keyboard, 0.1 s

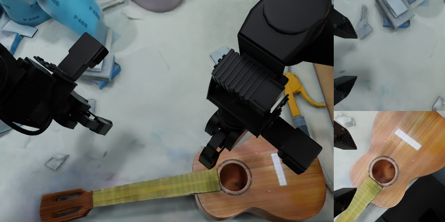R 103 644 211, 1 100 -1, -68 0 -73, 71. L -153 678 300, 23 94 25, 74 -1 -67, 71. Camera 781, 0 91 42, 100 0 0

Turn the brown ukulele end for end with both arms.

R> a6 f3 s5 q4 L> d2 s14 k1 e4 j1 x1
